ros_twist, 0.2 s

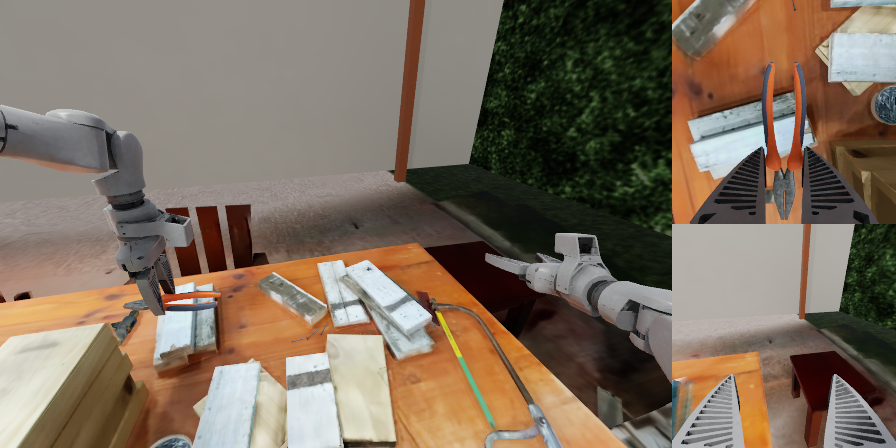R 469 -432 190, 95 0 -32, 0 -100 0, 119. L 356 421 157, -1 1 -100, -99 -14 0, 50. Base. Camera -118 25 589, 89 0 -45, 0 -100 -1

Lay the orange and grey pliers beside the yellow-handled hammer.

right_twist: {linear: {x: 0.000, y: 0.000, z: 0.000}, angular: {x: 0.00, y: 0.00, z: 0.00}}
right_gripper: {position: 0.119}
left_twist: {linear: {x: -0.056, y: 0.271, z: -0.012}, angular: {x: -0.01, y: 0.01, z: 0.23}}
left_gripper: {position: 0.009}
cmd_vel: {linear: {x: 0.000, y: 0.000}, angular: {z: 0.00}}
